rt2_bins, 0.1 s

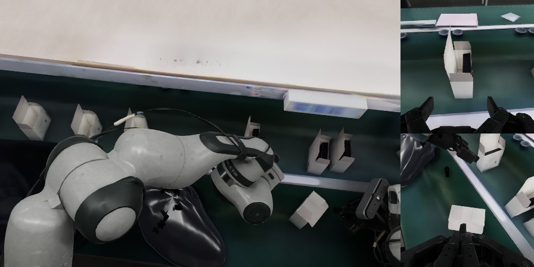R 352 -403 183, 29 49 -82, 86 -50 0, 0. L 525 -150 104, 73 -4 -68, -6 -100 0, 89. Camera 47 -2 1130, 48 3 -88, 11 -99 2

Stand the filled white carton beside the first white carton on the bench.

0 128 128 128 128 128 128 254 128 128 128 128 128 128 1
